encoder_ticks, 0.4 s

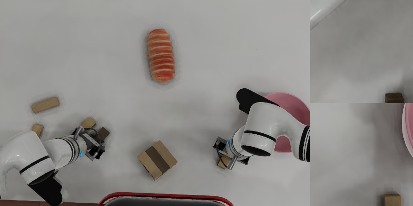R joints 47 94 -158 -86 54 62 101, 249 -161 17, 1 0 -100, -43 -90 0, 21. L joints -14 -95 141 97 -27 -54 -201, 270 168 18, 27 -20 -94, 60 80 0, 21. Camera 104 15 1061, 25 1 -97, 4 -100 0
2585,3120,252,1073,2663,2754,3195,21,1885,967,3647,3147,1740,1430,-242,21

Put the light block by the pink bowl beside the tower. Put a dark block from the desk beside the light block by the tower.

2593,3091,284,1008,2677,2804,3214,0,1887,983,3617,3221,1730,1364,-248,0
